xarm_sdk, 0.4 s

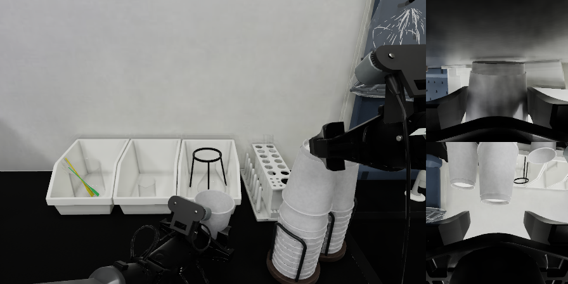R 437 -214 318, 88 15 -46, -17 98 -1, 85. L 574 -35 47, 83 -49 -27, 52 85 3, 73. Camera 96 -13 488, 90 -4 -44, -4 -100 2
right.set_servo_cartesian([437.2, -214.2, 317.9, -178.9, 62.7, -169.1])
right.set_gripper_position(838)
left.set_servo_cartesian([574.1, -34.7, 46.7, 173.2, 74.5, 142.2])
left.set_gripper_position(720)

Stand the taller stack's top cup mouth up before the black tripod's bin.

right.set_servo_cartesian([444.6, -213.4, 301.1, -179.4, 59.9, -169.1])
right.set_gripper_position(850)
left.set_servo_cartesian([575.4, -31.6, 47.8, 179.7, 74.9, 149.8])
left.set_gripper_position(703)
